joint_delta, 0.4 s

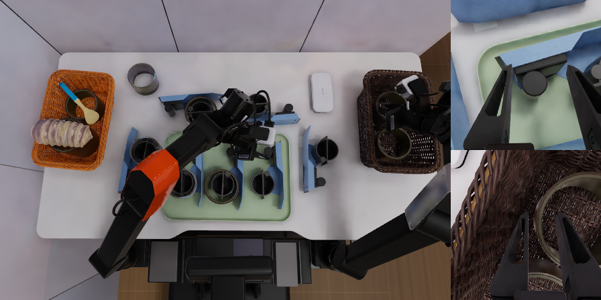R joints -25 114 -91 39 27 -42, 419 -438 97, 54 23 -81, 40 -92 1, 20. L joints -44 135 -119 39 -42 47, 299 -111 91, -20 -76 -62, -97 25 0, 44. Camera 145 4 847, 20 1 -98, 1 -100 -1

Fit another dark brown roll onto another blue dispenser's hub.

R498497564440501497501 L503502559443497504501
